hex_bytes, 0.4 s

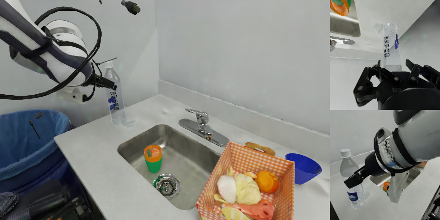R -253 269 699, 37 61 70, -89 1 46, 87. Camera 614, -1 49 87, 100 3 0

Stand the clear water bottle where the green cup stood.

863804715800800800012
